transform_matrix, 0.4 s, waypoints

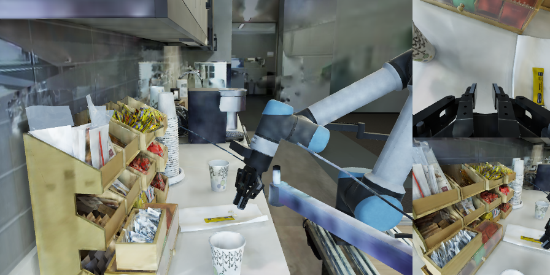R 387 166 128, 36 13 -92, 36 -93 1, 24. Camera 432 1108 542, 6 -97 -23, -100 -6 0
matrix: 0.859 0.363 0.362 0.387 0.337 -0.932 0.135 0.166 0.386 0.007 -0.922 0.128; gripper: 0.024

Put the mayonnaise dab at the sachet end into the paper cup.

matrix: 0.957 0.289 0.004 0.382 0.289 -0.957 -0.001 0.029 0.004 0.002 -1.000 0.082
